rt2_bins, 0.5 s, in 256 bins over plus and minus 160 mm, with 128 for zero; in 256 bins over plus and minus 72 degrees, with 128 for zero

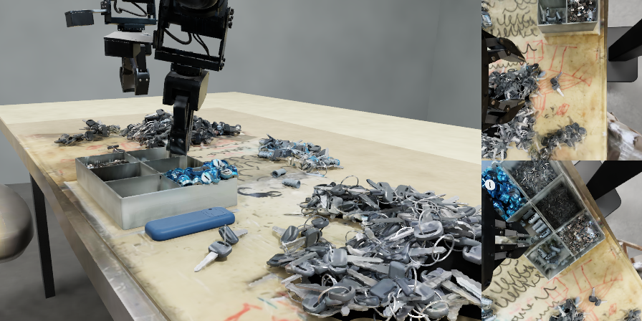R 312 2 72, -1 26 -97, 63 75 20, 12. L 341 282 136, 0 -1 -100, 1 100 -1, 68. Camera 6 -637 226, 54 81 -25, 83 -55 1

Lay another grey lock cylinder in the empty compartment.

0 129 127 127 123 113 190 255 128 128 128 128 128 128 88
